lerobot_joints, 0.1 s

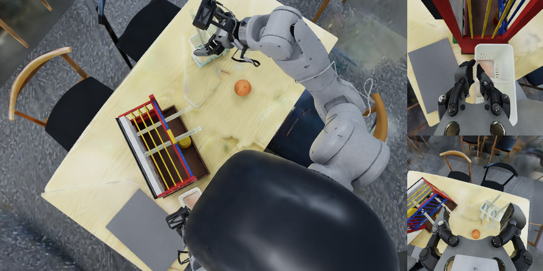R joints -78 -50 111 -126 -38 -4 78, 454 -343 354, 78 20 -59, 27 -96 3, 121. L joints 131 -64 -60 -133 95 13 -27, 201 89 116, 68 -33 -65, -43 -90 0, 3. Camera 196 -3 1179, 10 -13 -99, -80 -60 0
{"right_j1.pos": -78.4, "right_j2.pos": -50.3, "right_j3.pos": 110.5, "right_j4.pos": -126.3, "right_j5.pos": -38.4, "right_j6.pos": -3.8, "right_j7.pos": 78.5, "right_grip.pos": 100, "left_j1.pos": 131.4, "left_j2.pos": -64.0, "left_j3.pos": -59.6, "left_j4.pos": -132.9, "left_j5.pos": 94.8, "left_j6.pos": 13.4, "left_j7.pos": -27.1, "left_grip.pos": 2}

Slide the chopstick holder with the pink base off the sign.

{"right_j1.pos": -78.4, "right_j2.pos": -50.3, "right_j3.pos": 110.5, "right_j4.pos": -126.3, "right_j5.pos": -38.4, "right_j6.pos": -3.8, "right_j7.pos": 78.5, "right_grip.pos": 100, "left_j1.pos": 130.8, "left_j2.pos": -64.1, "left_j3.pos": -59.3, "left_j4.pos": -132.4, "left_j5.pos": 94.7, "left_j6.pos": 13.2, "left_j7.pos": -26.9, "left_grip.pos": 0}
